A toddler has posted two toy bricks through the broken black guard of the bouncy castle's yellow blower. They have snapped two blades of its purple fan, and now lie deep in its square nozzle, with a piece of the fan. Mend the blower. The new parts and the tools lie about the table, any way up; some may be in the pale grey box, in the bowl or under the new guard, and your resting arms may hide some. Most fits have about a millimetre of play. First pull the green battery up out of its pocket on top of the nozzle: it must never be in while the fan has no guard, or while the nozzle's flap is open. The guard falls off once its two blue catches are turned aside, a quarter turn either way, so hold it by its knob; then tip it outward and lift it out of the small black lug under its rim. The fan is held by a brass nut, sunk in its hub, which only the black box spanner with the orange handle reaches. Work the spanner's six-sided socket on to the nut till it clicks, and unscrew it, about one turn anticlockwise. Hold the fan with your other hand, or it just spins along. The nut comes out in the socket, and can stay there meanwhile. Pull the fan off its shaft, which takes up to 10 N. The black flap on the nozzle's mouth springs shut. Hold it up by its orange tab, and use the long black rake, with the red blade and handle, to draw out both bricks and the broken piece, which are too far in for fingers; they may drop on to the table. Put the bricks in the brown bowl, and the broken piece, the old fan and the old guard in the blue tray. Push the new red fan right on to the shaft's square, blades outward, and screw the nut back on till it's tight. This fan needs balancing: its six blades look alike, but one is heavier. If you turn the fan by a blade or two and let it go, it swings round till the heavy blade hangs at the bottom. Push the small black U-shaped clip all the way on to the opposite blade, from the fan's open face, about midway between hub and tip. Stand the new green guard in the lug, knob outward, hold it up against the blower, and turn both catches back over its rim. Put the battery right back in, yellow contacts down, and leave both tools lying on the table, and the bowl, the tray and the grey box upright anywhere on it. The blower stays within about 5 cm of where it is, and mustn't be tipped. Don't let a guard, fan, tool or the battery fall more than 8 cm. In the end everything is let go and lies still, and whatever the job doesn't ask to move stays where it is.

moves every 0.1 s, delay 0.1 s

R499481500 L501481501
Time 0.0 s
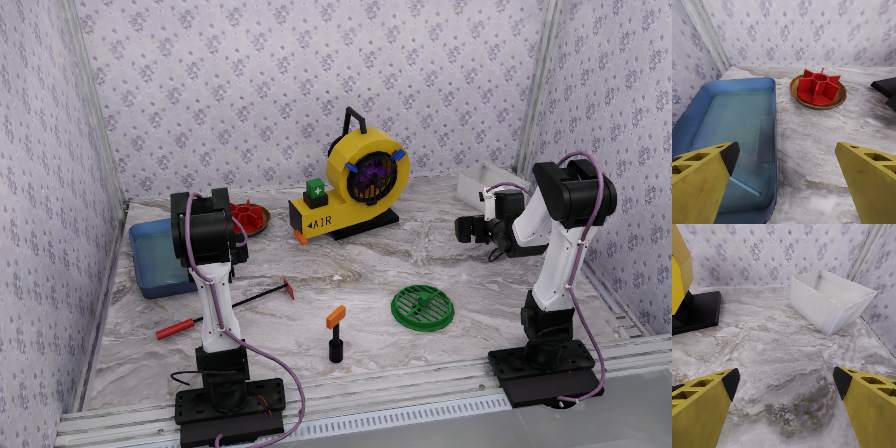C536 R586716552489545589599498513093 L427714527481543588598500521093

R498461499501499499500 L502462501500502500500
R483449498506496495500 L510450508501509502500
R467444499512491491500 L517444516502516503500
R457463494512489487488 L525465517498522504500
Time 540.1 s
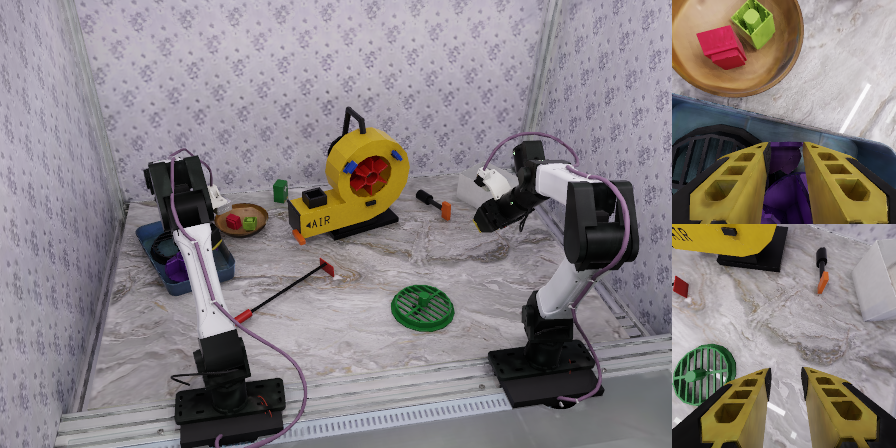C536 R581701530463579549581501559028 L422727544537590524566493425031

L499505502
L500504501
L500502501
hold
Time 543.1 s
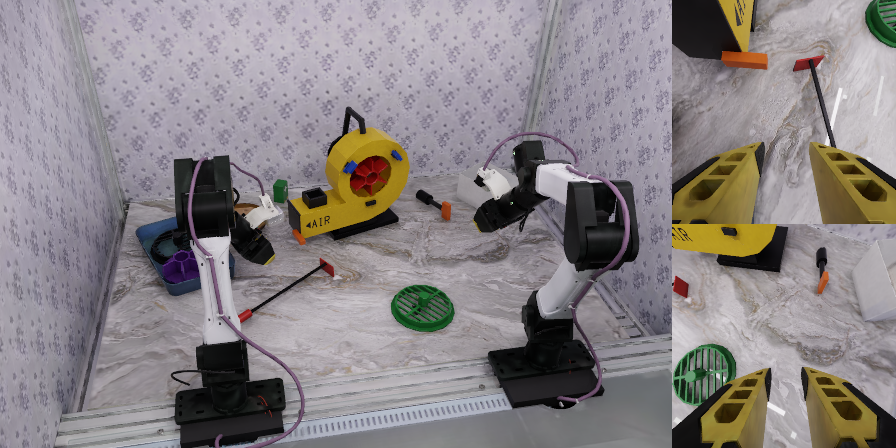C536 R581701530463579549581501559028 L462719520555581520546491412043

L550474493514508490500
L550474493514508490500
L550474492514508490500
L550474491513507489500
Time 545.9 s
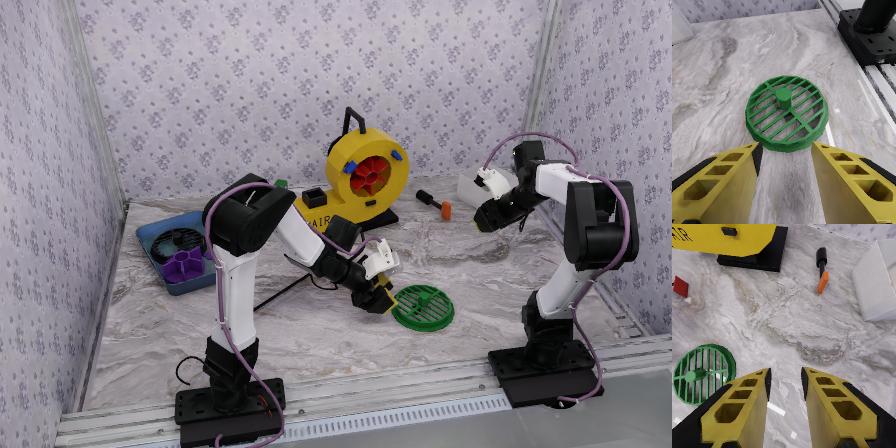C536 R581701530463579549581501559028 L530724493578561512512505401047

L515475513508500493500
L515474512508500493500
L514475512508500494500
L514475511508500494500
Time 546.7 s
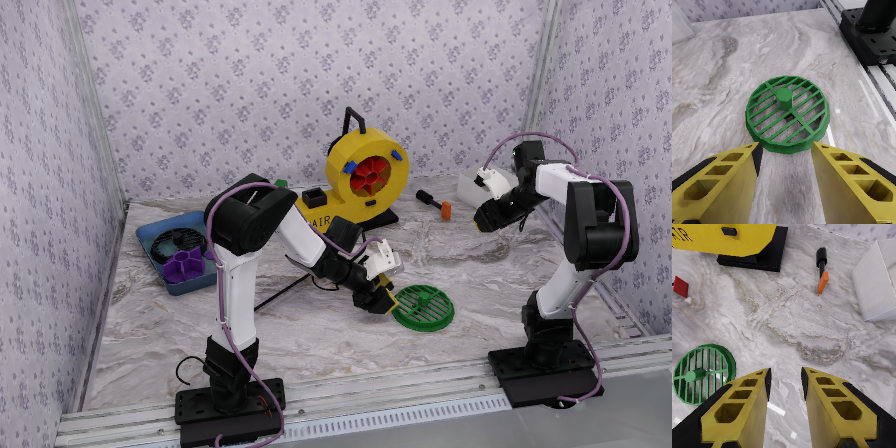C536 R581701530463579549581501559028 L530724493578561513513506401047

L514476510507501494500
L514476510507501494500
L514476510507501494500
L514476510507501494500
L514476510507501494500
L514476510507501494500
L512479509507501494500
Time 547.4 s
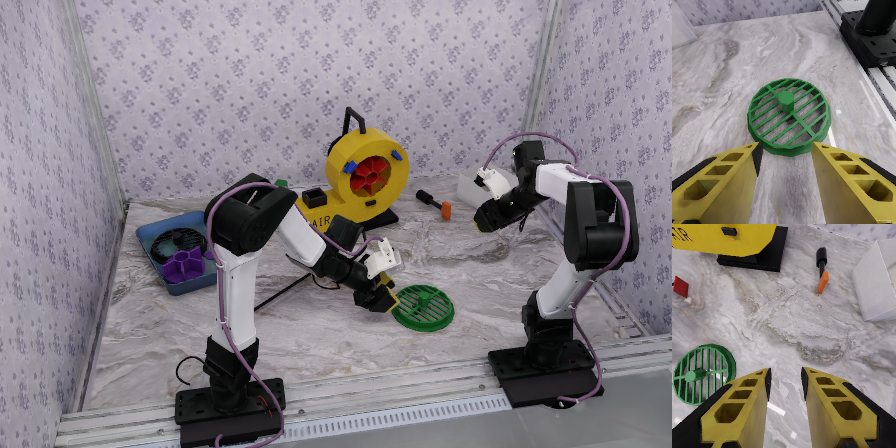C536 R581701530463579549581501559028 L531723494579559514512507401047

L508484506505500496500
L504489503503500497500
L503491502
L502491502502500498500
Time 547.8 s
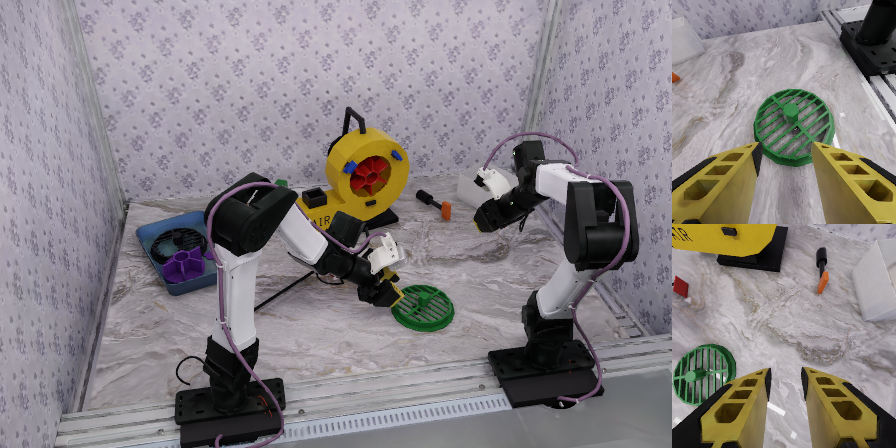C536 R581701530463579549581501559028 L533720496581557515512509401047

L502491502502500498500
L502492502502500498500
L502492502502500498500
L502492502502500498500
L502491502502500498500
L502492502502500498500
L502492502
L502492502
L502492502
L502492501
L502492501
L502492502
L502492501
L502492501
L502492501
L502492501
L502492501
L502492502
L501493502
L501493502
L510501501499500499500
L518508500495501500500
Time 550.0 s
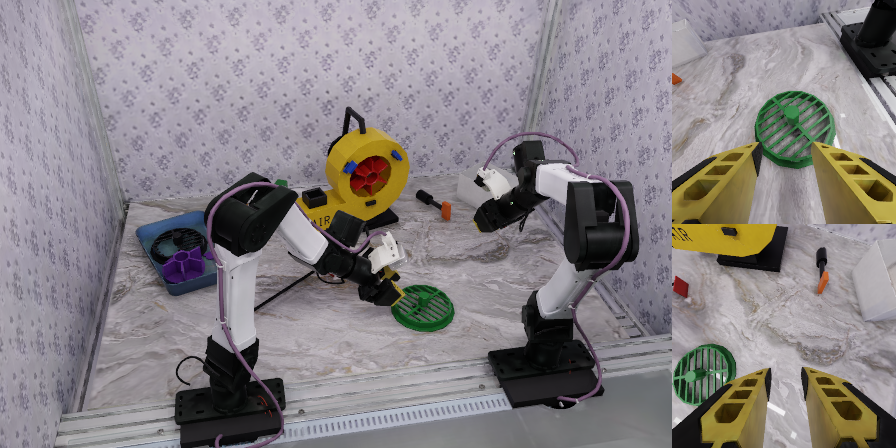C536 R581701530463579549581501559028 L533720496581556516512510401047

L524514500493501501500
L521523500491501502500
L512524498492500503500
L509522499493499503500
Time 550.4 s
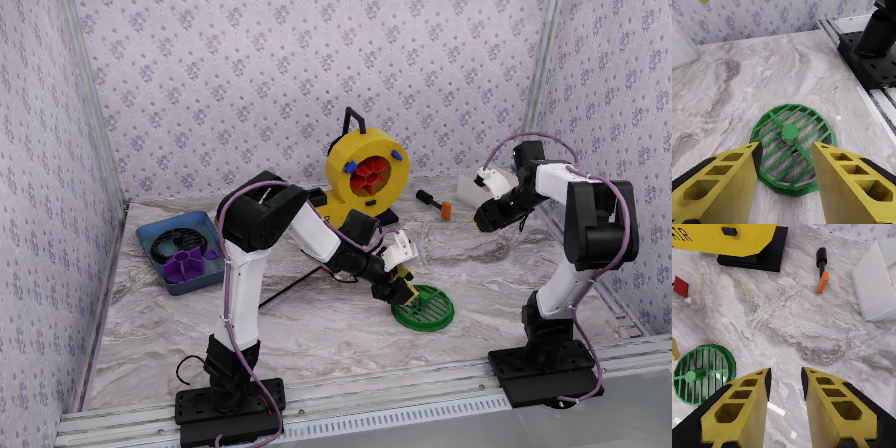C536 R581701530463579549581501559028 L541721496582556511510505401047

L508518500494500502500
L509517501495500502500
L505517500496500502500
L504516498496500502500
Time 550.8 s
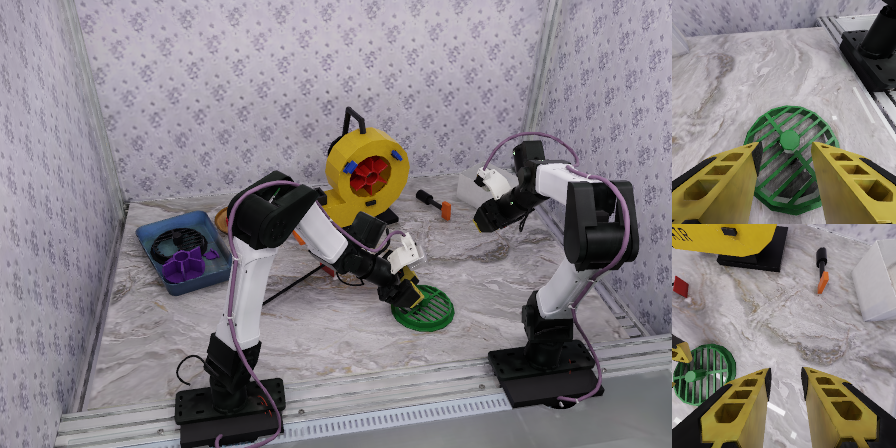C536 R581701530463579549581501559028 L544723497582557510510502401047

L504517498496500503500
L506517499496500503500
L506518500496500503500
L503518499496500503500
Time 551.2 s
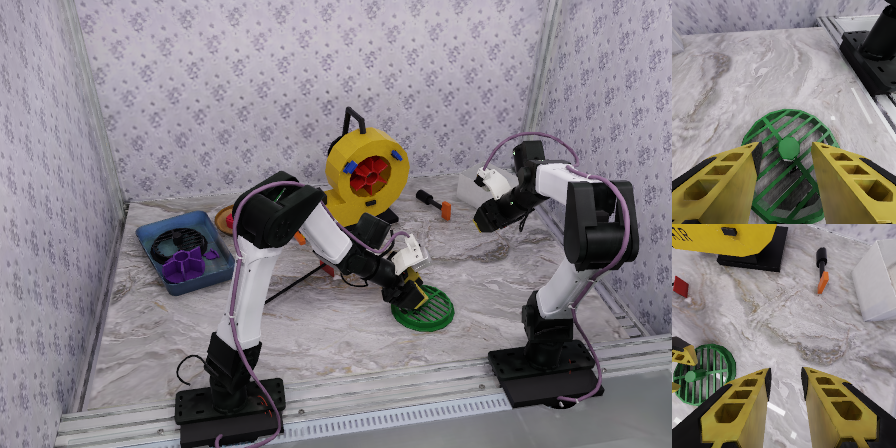C536 R581701530463579549581501559028 L547724497582556508510501400047

L500517498496500503500
L498516498497500503500
L498514498497500503500
L498514498497500503500
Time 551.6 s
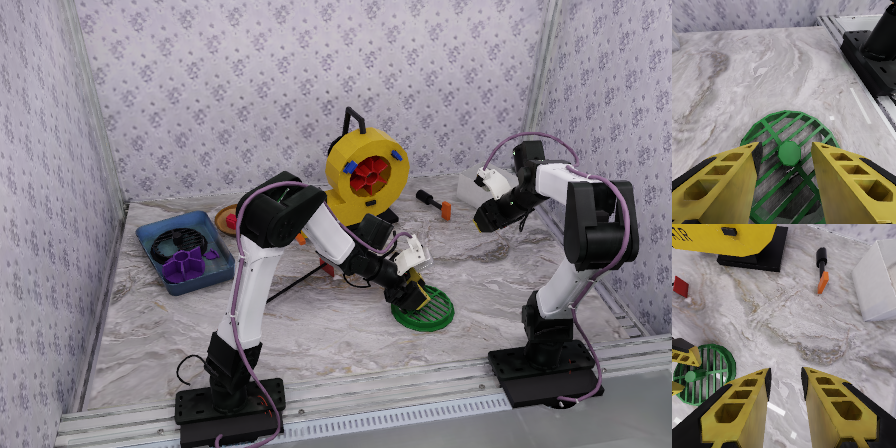C536 R581701530463579549581501559028 L547725497582557508510500400047

L498515498497500503500
L497515498497500503500
L497515497497500503500
L497515497497500503500
L497515497497500503500
L497515497497500503500
L497515497497500503500
L497514498497500503500
L498509498
L499504499
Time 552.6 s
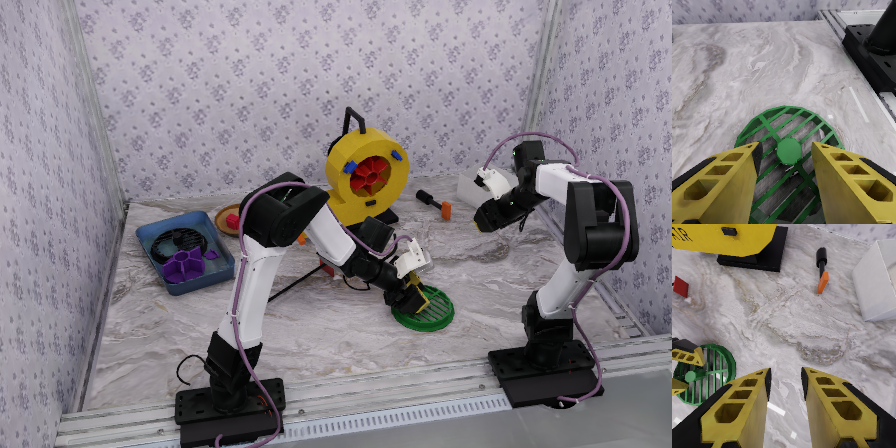C536 R581701530463579549581501559028 L547728496581558507510498400047

L499502499
L499502499
L499502499
L499502499
L499502499
L499502499
L499502499
L499502499
L499502499
L499502499
L499502499
hold
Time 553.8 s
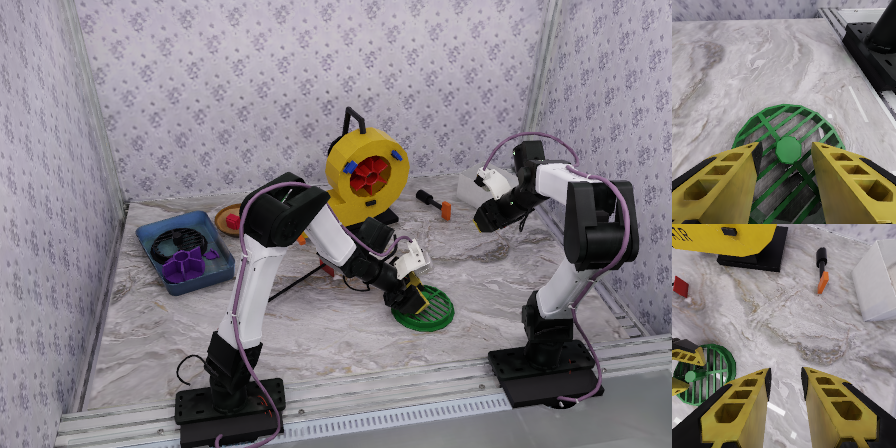C536 R581701530463579549581501559028 L547728496581559507510498401047

hold
hold
hold
L500500500500500500460
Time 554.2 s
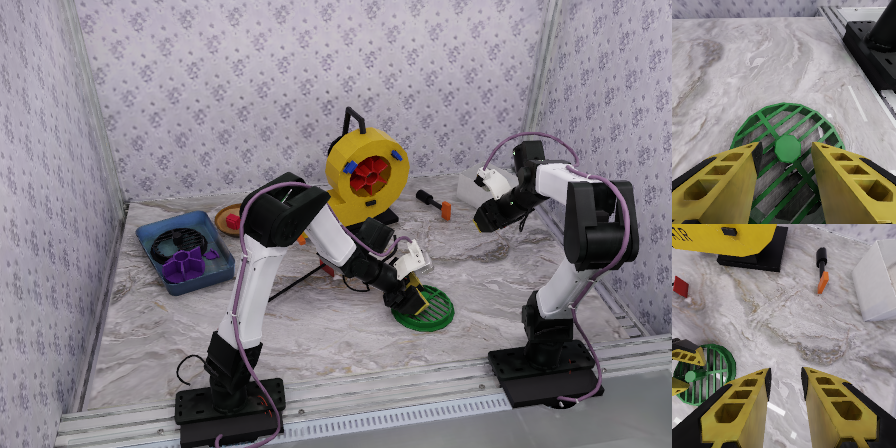C536 R581701530463579549581501559028 L547728496580559506510498401047

L500500500500500500460
L500500501500500500473
L500500500500500500479
L500500501500500500479
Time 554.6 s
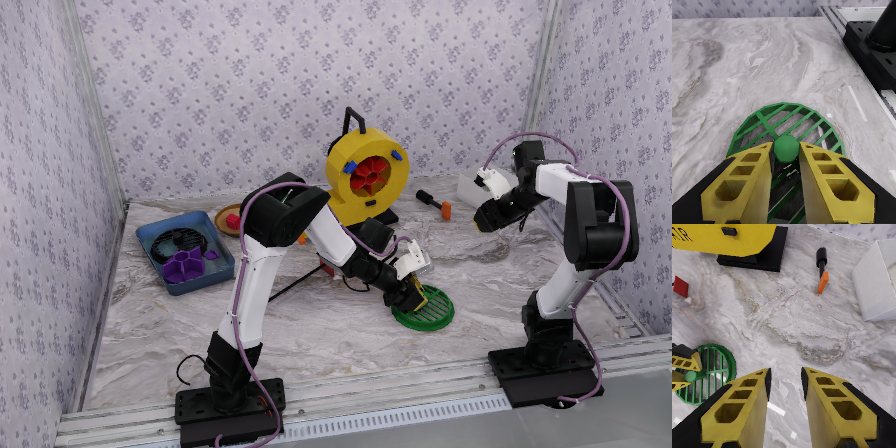C536 R581701530463579549581501559028 L547728496580559506510497401022

L500500500500500500479
L500487500
L500475500
L500463500
L499452500
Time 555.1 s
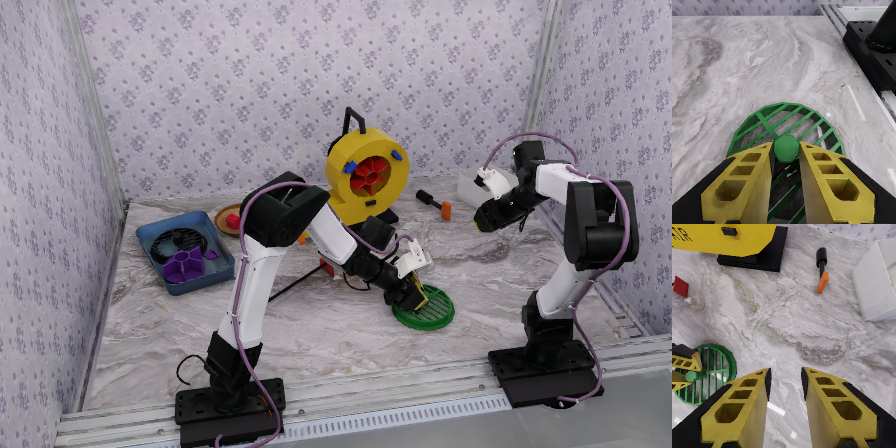C536 R581701530463579549581501559028 L547728496579561505510495401022

L501455501503500497490
L502464502504500496490
L500478500503500497490
L499484500502500498490
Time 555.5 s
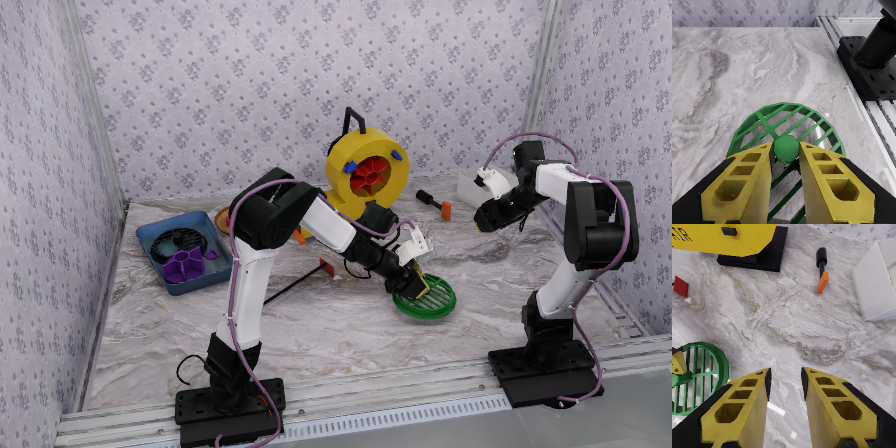C536 R581701530463579549581501559028 L547720496579561505510495401022

L500483501503500497490
L501482501504500497490
L502481502504500496490
L502481502504500496490
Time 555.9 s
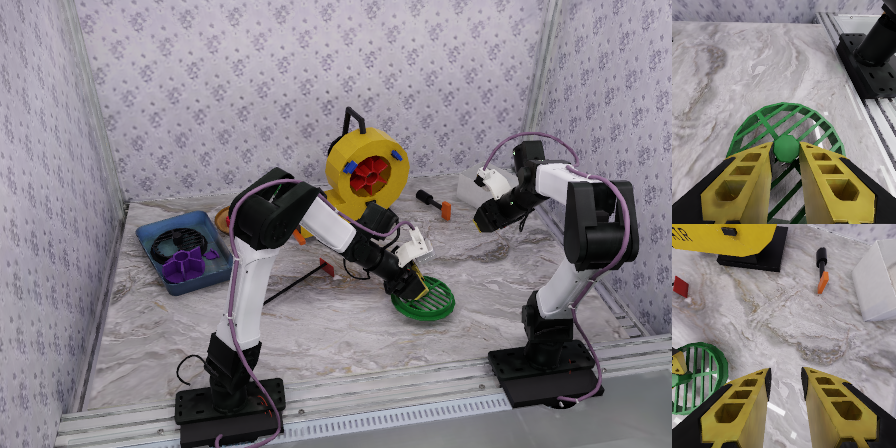C536 R581701530463579549581501559028 L546721496579562505510495401022

L502481502504500496490
L502481502504500496490
L502481502504500496490
L502482502504500496490
L501486501503500497490
L501493501
L500498500
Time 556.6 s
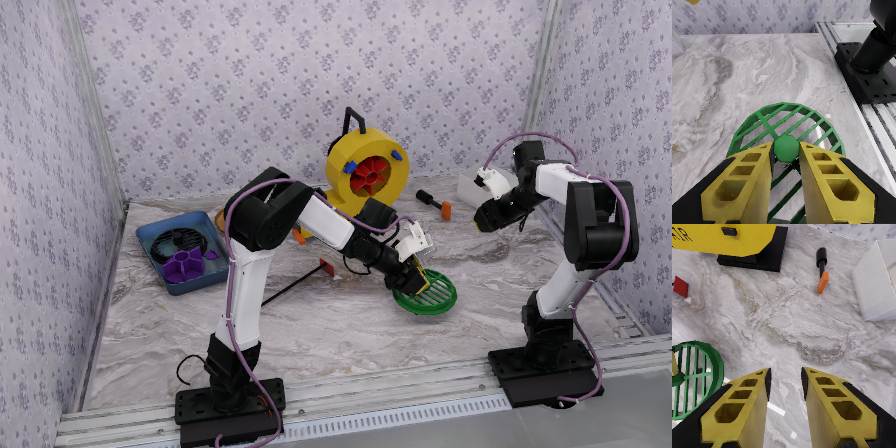C536 R581701530463579549581501559028 L547716496580559506510497401022

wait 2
L491494504508499501490
L483489507515497503490
L475486510522496505490
L471487512525496506490
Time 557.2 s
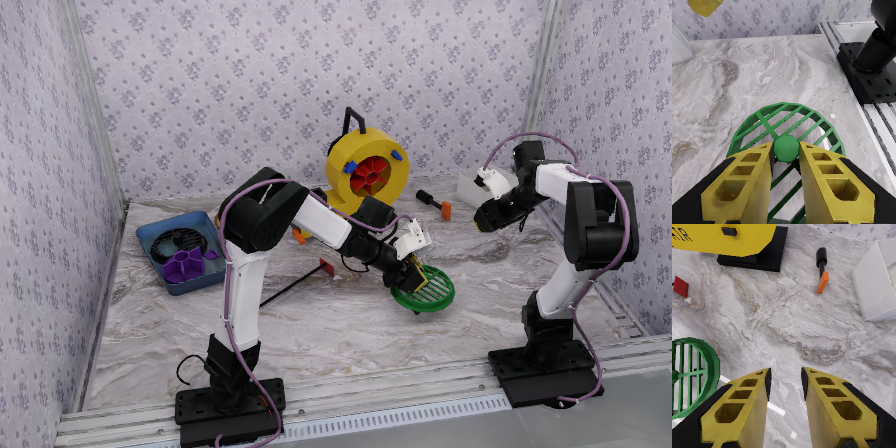C536 R581701530463579549581501559028 L544713497579559514512506401022

L469491514527496508490
L469493516528496508490
R489506492498500499500 L472493517526496507490
R478511484496500497500 L476491519524496506490
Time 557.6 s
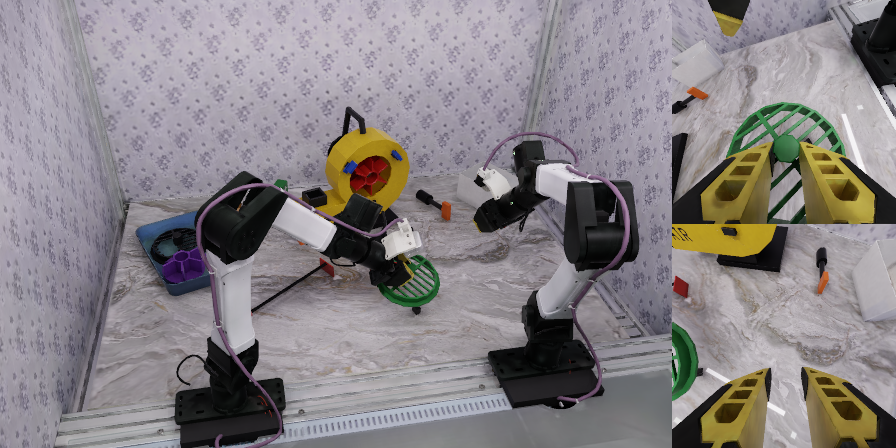C536 R581701530463579548580501559028 L537709498575560527514526404022

R470517476495501496500 L478490519523496505490
R480514481496504497500 L483493516519497504490
R486514481497507497500 L482493515518497503490
R486514480499508496500 L482492515518496503490
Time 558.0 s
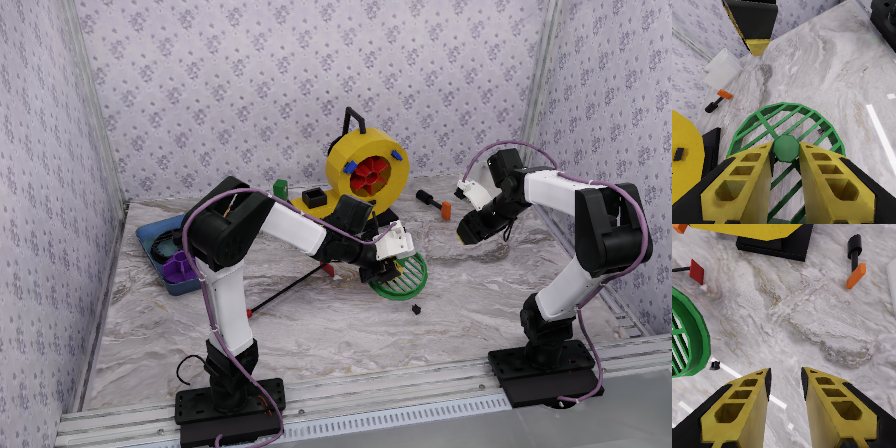C536 R570705522464583542577502563028 L531707500572558539514543411022

R481517475499507495500 L479490516520496504490
R486512482500507497500 L483490514517496503490
R490511484502509497500 L483489515518496503490
R490512482504510498500 L482489515519496503490
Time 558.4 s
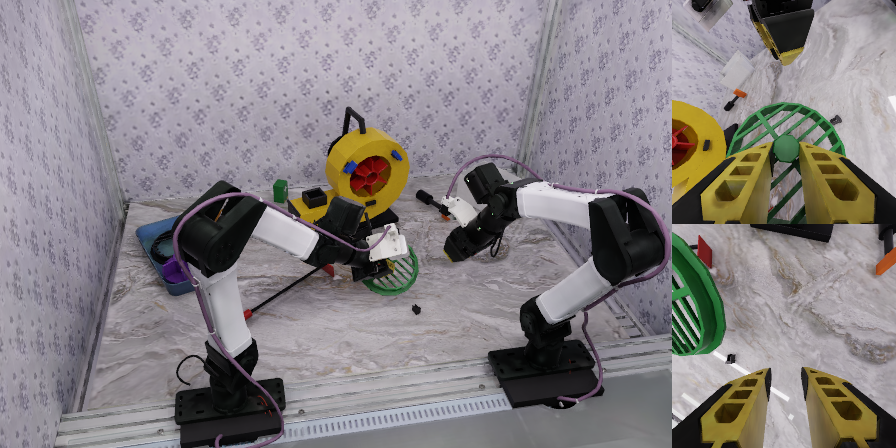C536 R563710513467586539577501564028 L527704502569554548515555418022

R485514474505509497500 L479489516520496504490
R490510482504509498500 L483490515517496503490
R495508484507511500500 L483488515518496503490
R496509482509511502500 L482487514519496503490
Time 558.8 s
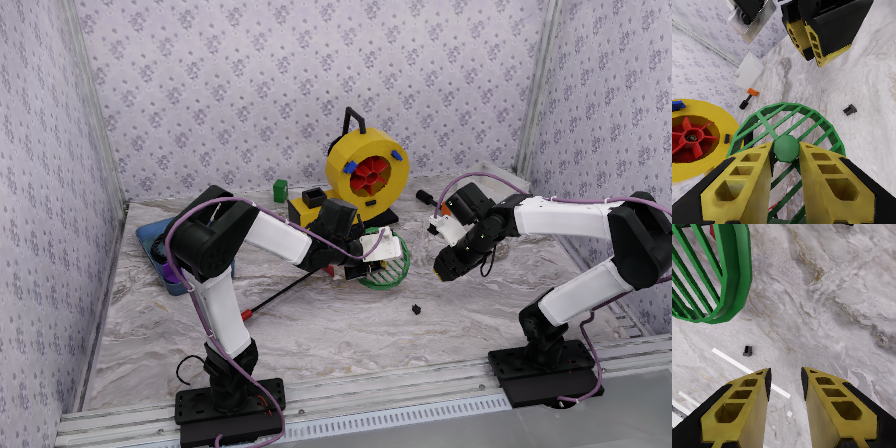C536 R557714503470586540577497564028 L523703504567550556514565425022

R493512473511510503500 L479487515520496504490
R495508483509510503500 L483487514517496503490
R497506485511511507500 L482486515519496503490
R498504484513512512500 L480485514520496503490
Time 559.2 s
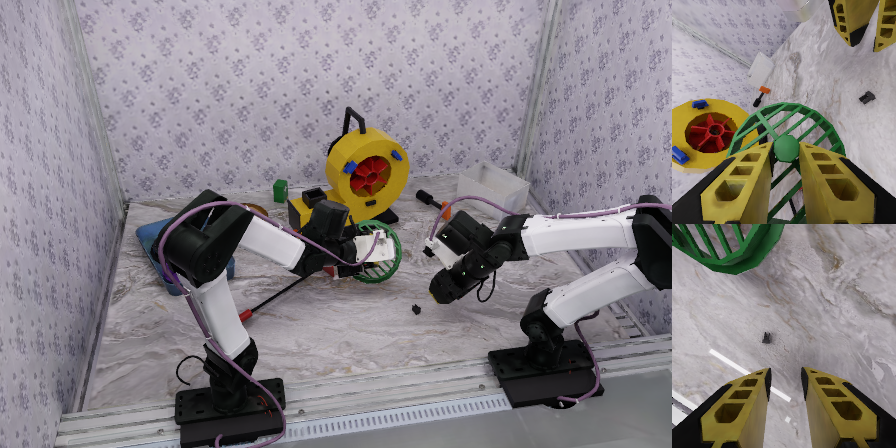C536 R554719492469583545577494564028 L519700506564544563513575435022

R496505478514509514500 L478486514521495503490
R499501490511510512500 L483486513517496502490
R497504505510512512500 L483483513519496503490
R495507514509512512500 L481482513520495503490
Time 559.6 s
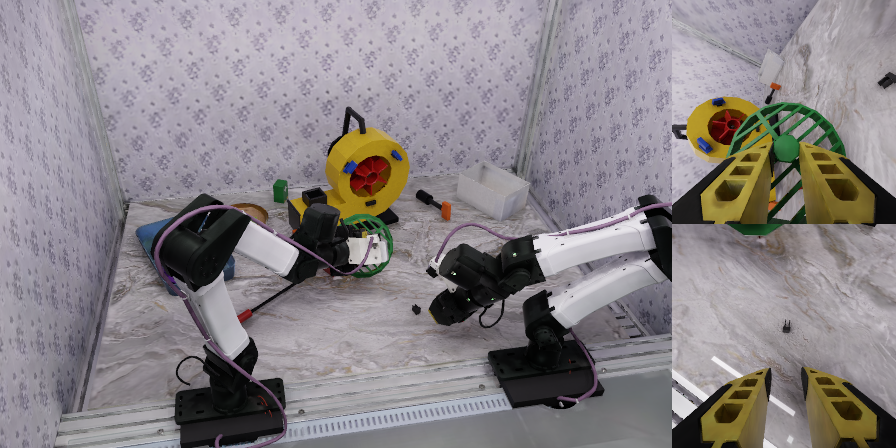C536 R551721483461576551577496564028 L514699508562538569512582445022

R492511512508509511500 L479483513520495503490
R490505510507506510500 L482485511517495502490
R491499509506505508500 L484484511517496502490
R494495508505504507500 L486484510516496502490
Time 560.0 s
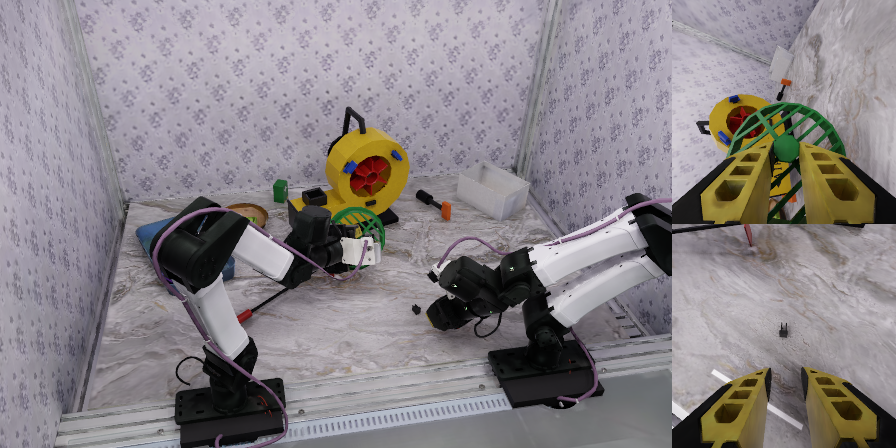C536 R550726484458572556579498561028 L511696510559531574510589455022

R497495507504504505500 L485485509515496502490
R500498506504504503500 L485486509514496502490
R502499506504504502500 L485487508514496502490
R503499506503504502500 L485487508514496501490
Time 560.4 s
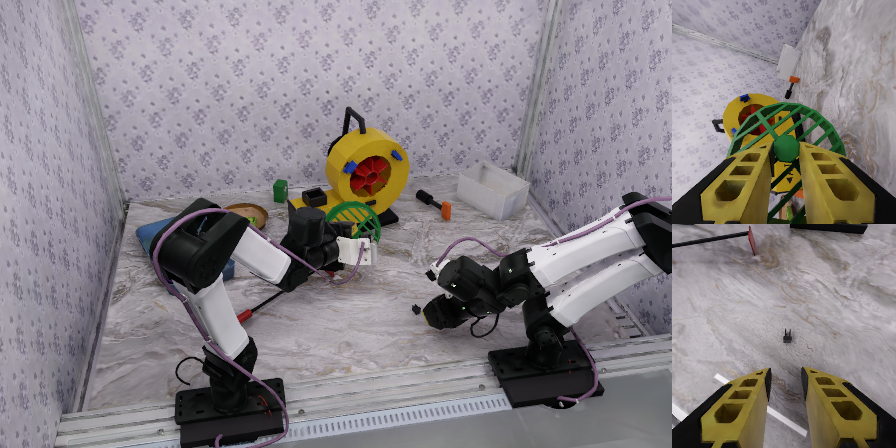C536 R548725485456570556579501561028 L508694511558525578509593464022

R504500506503504501500 L487488507513496501490
R504500506503504501500 L489490506510496501490
R504500506503504501500 L492493505508497501490
R504500506503504501500 L492495504506497500490
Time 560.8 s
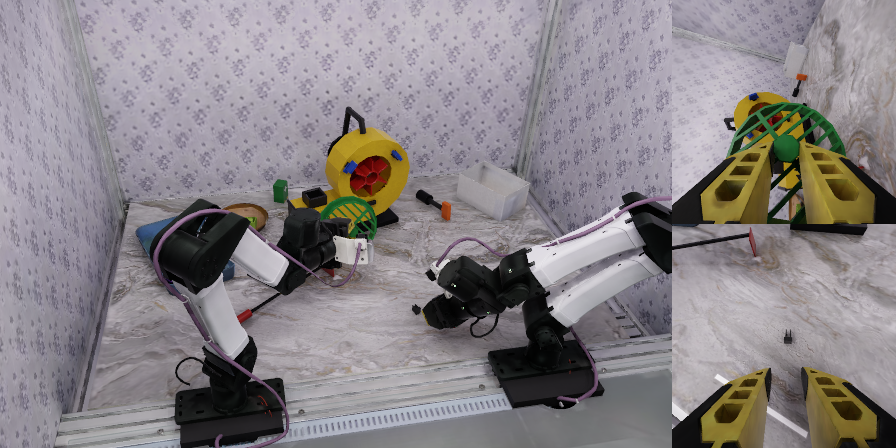C536 R548725485456570556579501561028 L507692512557520579509595470022

R504500506503504501500 L492497504505497500490
R504500506503504501500 L492498504504497500490
R503500505503503501500 L492499504504497501490
R501499504502503501500 L492499504504497501490
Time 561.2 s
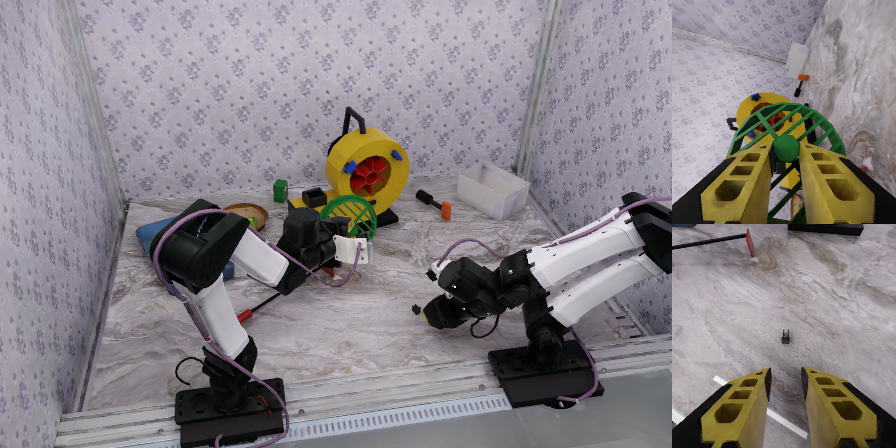C536 R549725485457569558580500559028 L507692512557519580509595471022

R500499502 L492499504504497501490
L492499504504497501490
L492499504504497501490
L493499503504497500490
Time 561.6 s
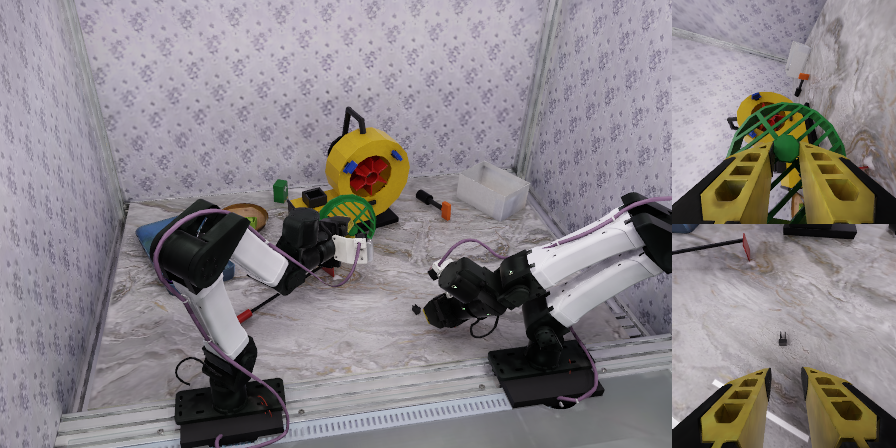C536 R549725486457568560581500558028 L506692512557519580509595471022

L495499502503498500490
L495500502503498500490
L495500503502498501490
L495500503502498501490
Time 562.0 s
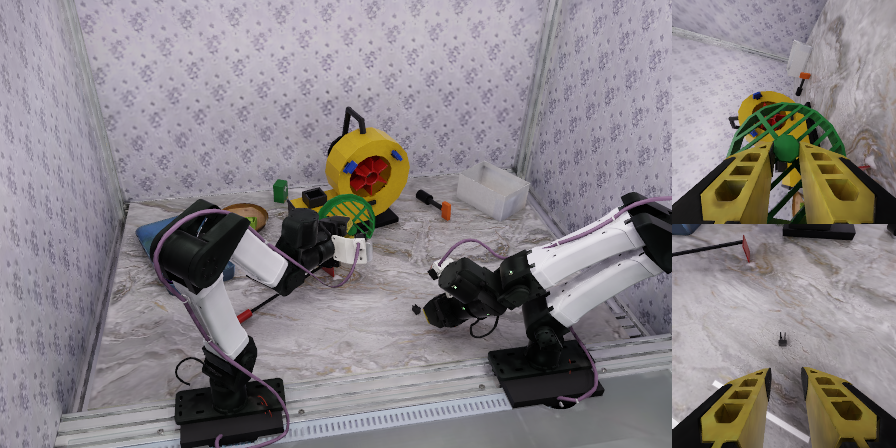C536 R549724486457568560582500558028 L506691513556518581509596472022

L495500503502498501490
L496500502502498500490
L496500502502498500490
L496500502
L496501502
L497501502
L497501502
L497501501
L497501501
L497501501
R494505506500502504500 L497502501
R488510511500504508500 L497501501
R486515515499504507500 L497501502
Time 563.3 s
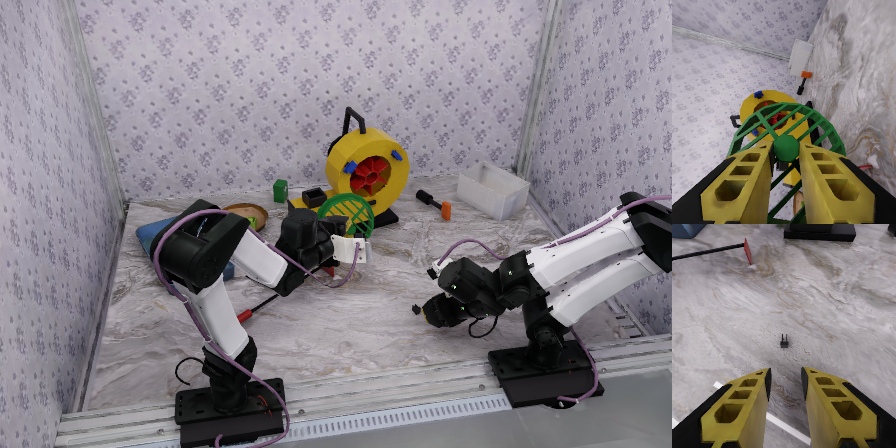C536 R547725487456566561582502557028 L505691513556517581509596473022

R486515515499503505500 L498501502
R485506510499501506500 L498501502
R484502507500498504500 L498501501
R487503506500497501500 L498501501
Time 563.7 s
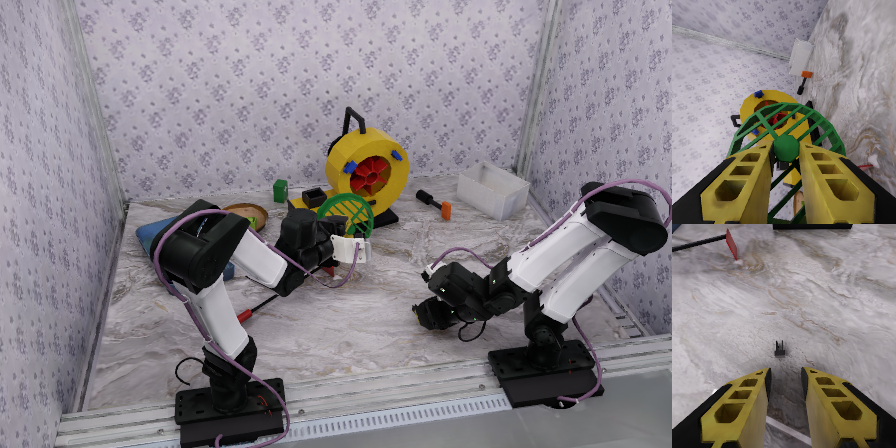C536 R545730491459566563585504552028 L505691513556517581510596473023

R491506507500497497500 L498502501
R492503505500497498500 L498502501
R489500505500497499500 L498501501
R487499506500497499500 L498502501
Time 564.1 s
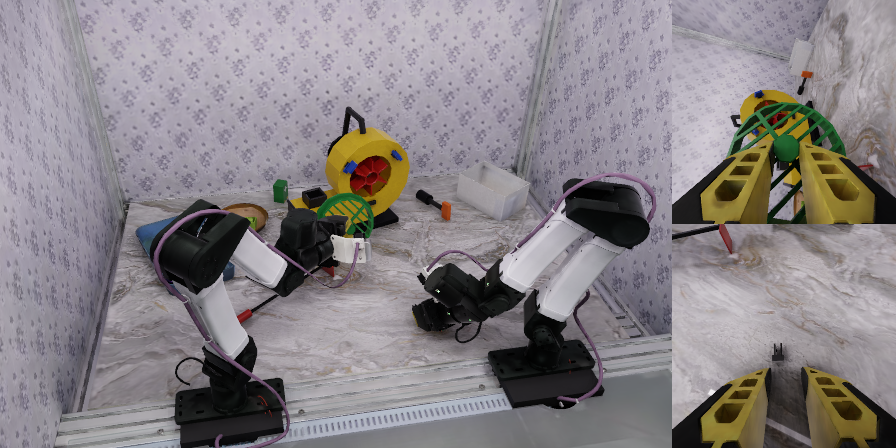C536 R545733492462568563585500552028 L505691513556517581510596473023

R487501507499497497500 L498502501
R488501507499497497500 L498502501
R491500504499497498500 L498501501
R493500502499497498500 L498501501
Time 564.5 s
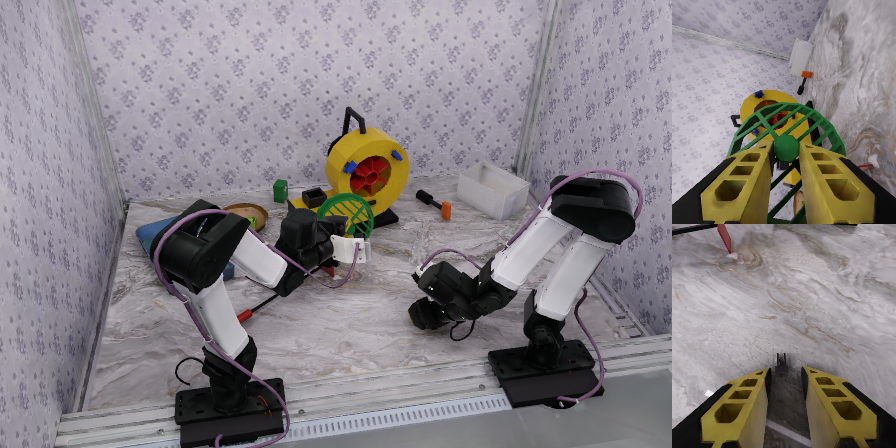C536 R543734494464569563585498552028 L505691513556517581510596474023

R495500500499497499500 L499502502
R495500500499497499500 L499501501
R496500500 L499501501
R496500500 L499502501
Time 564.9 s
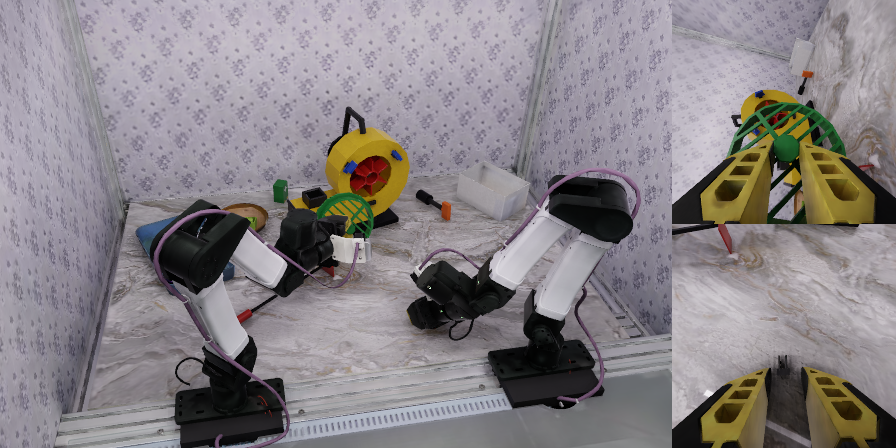C536 R543734494464569563585497552028 L505691513556517581510596474023

R496500500 L499502501
R496500500 L499502501
R496500500 L499502501
R496500500 L499502501
R497500500 L499502501
R498500500 L499503501
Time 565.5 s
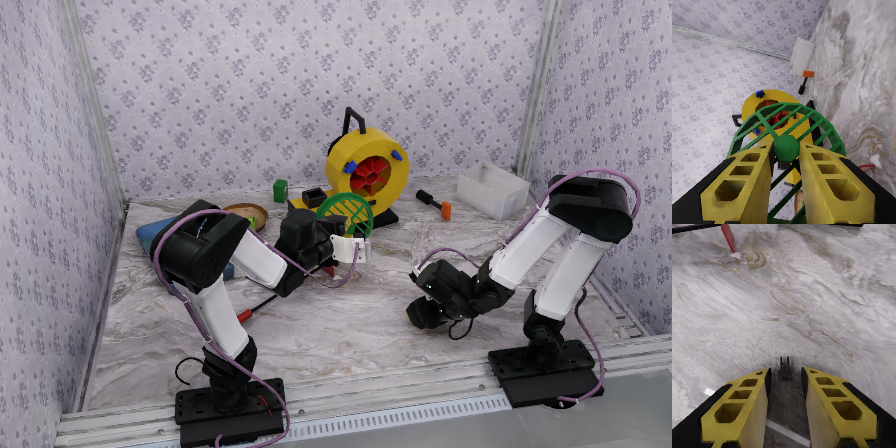C536 R542734494462569562584497554028 L505691513556516582510596474023

L500503501
L500503501
L500502500
hold
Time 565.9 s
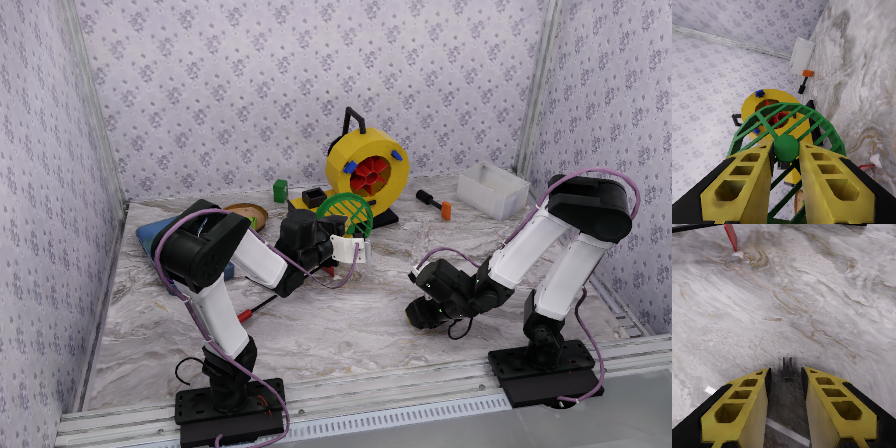C536 R542734494462569561584497555028 L505691513555516582510596474023

hold
R501500501500501500471
R501501500500501499471
R500501500500501499489
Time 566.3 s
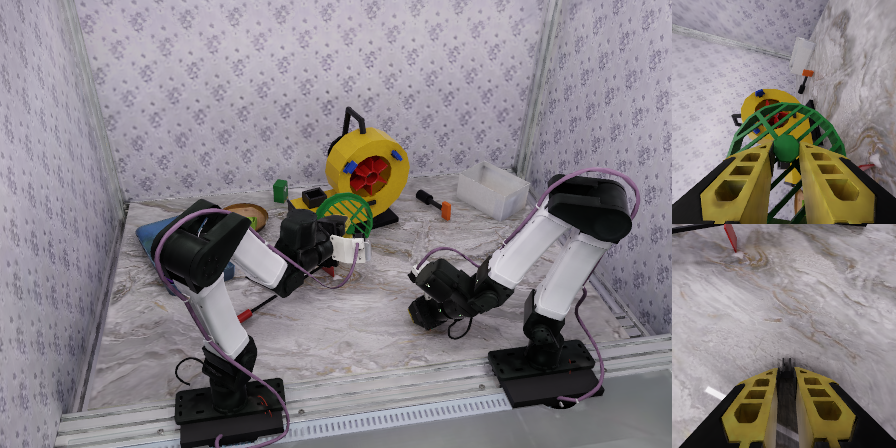C536 R542734494462569561584497555011 L505691513555516582510596474023

R501500500500501500489
R502500500500501500489
R502481500
R502461500
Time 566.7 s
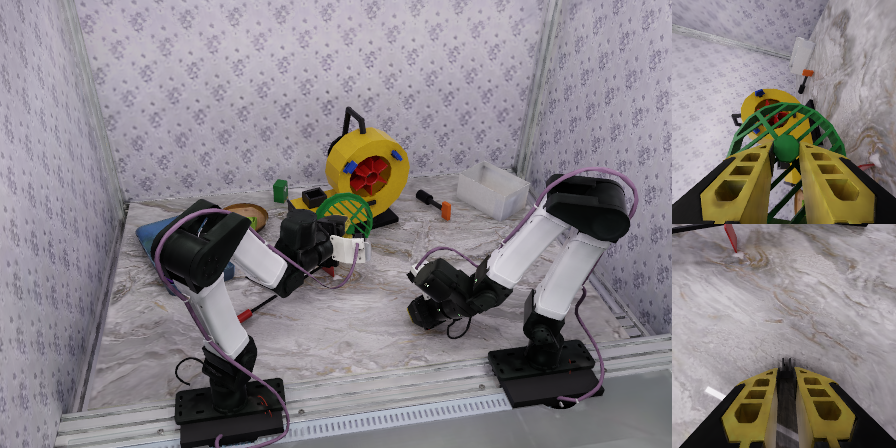C536 R542733494463570561584497555011 L505691513555516582510596474023

R502463500
R507480498
R516507496498501491490
R518514495497501490490
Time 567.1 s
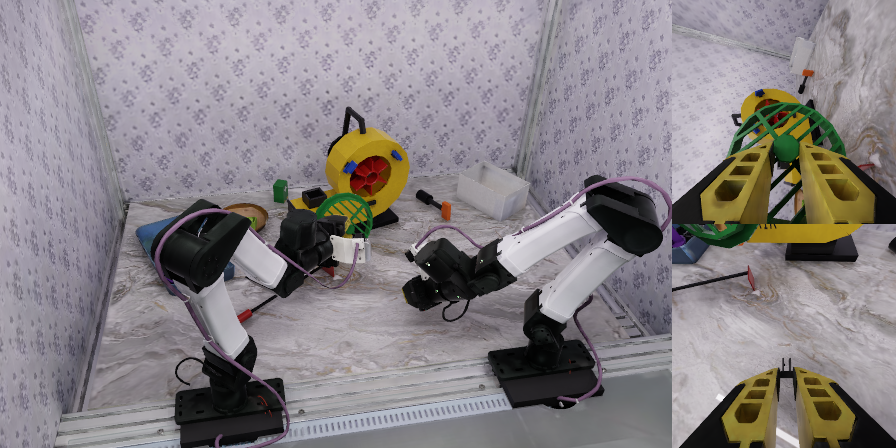C536 R539722495459567562584501554011 L505691513555516582510596474023

R512509497498501494490
R509506498499501496490
R508505498499500497490
R507505498
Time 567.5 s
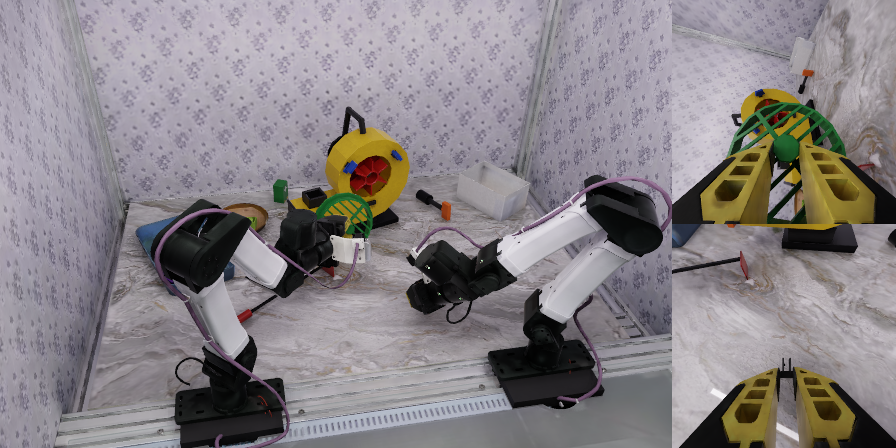C536 R540723495461568562584499554011 L505691513555516582510596474023

R507505498499501497490
R507505498499500497490
R507505498
R507505498
R507505498
R507504498
R506504498
R505503498
R504502499
R504502499
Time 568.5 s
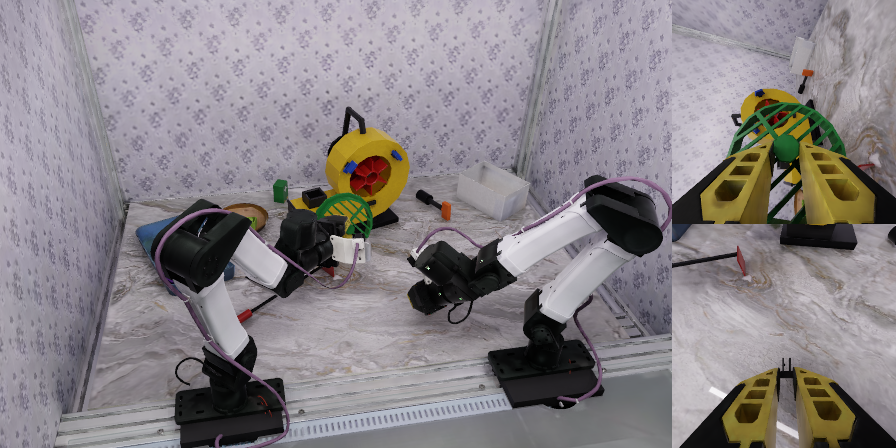C536 R541723495462569561584498554011 L505691513555516582510596474023

R503502499
R503502499
R503501499
R503502499
R503502499
R503502498
R503502499
R499487517500501500490
R495472535500502500490
R489458550
R482452552500499501490
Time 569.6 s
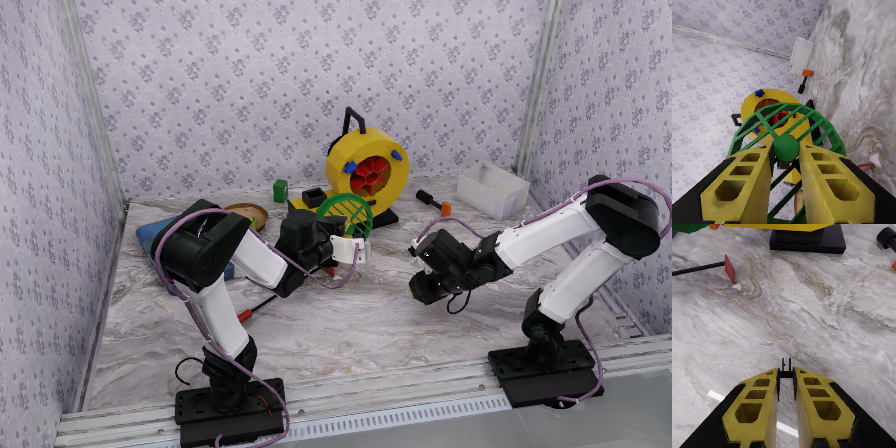C536 R541716505465568564587499549011 L505691513555516582510596474023

R482458548499497499490
R484463545497496497490
R485464544497496497490
R485462546497497498490
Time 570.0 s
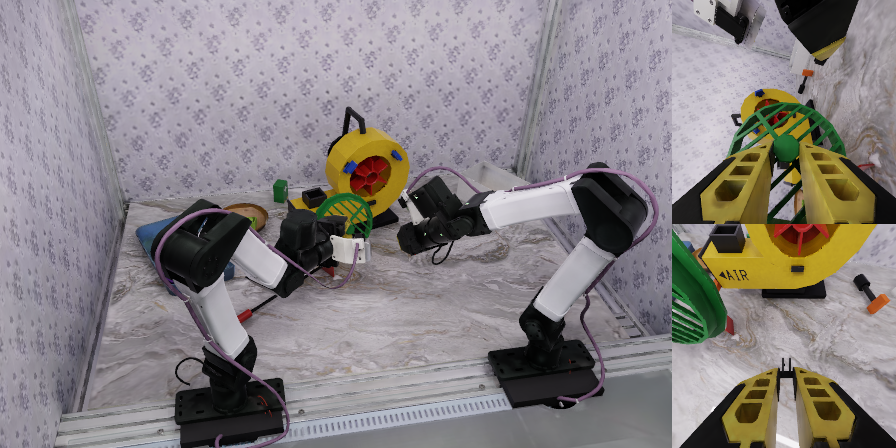C536 R536700524466567566589500546011 L505691513555516582510596474023

R485462546497497498490
R485463546497498498490
R486473539497498498490
R487483530497498498490
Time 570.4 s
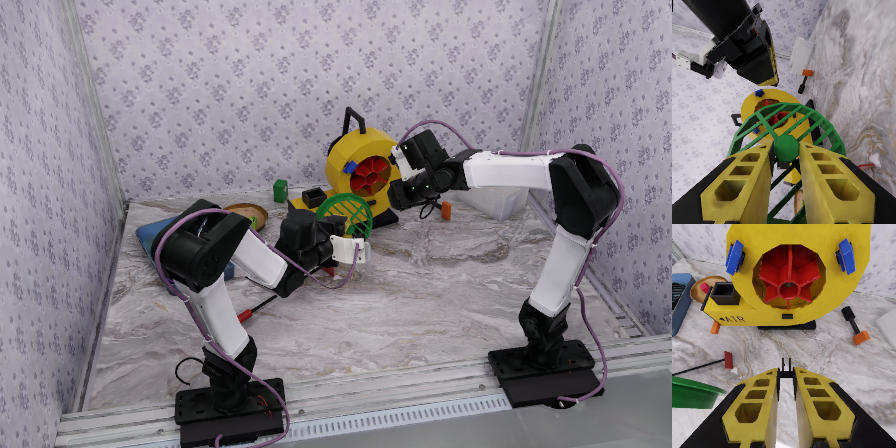C536 R531685542467566567590500545011 L505691513555516582510596474023

R490493521496497497490
R491497516496498498490
R491499514497498499490
R491500512
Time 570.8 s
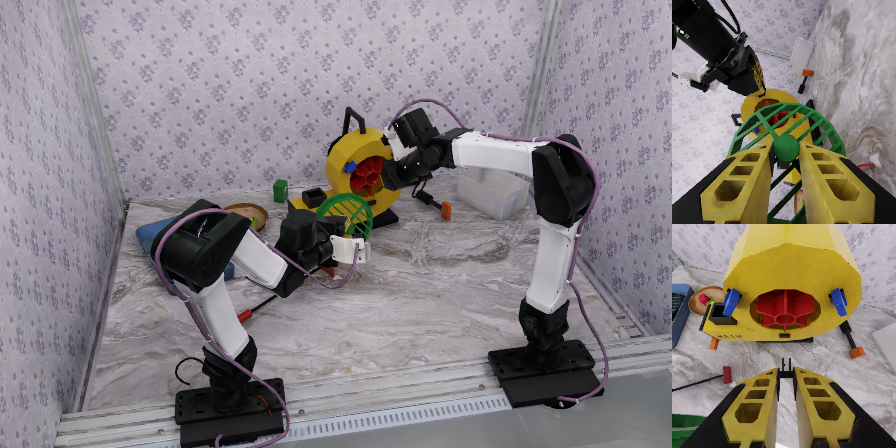C536 R528683550468568565589499545011 L505691513555516582510596474023

R491502511499498499490
R491502510
R492501509
R492500509
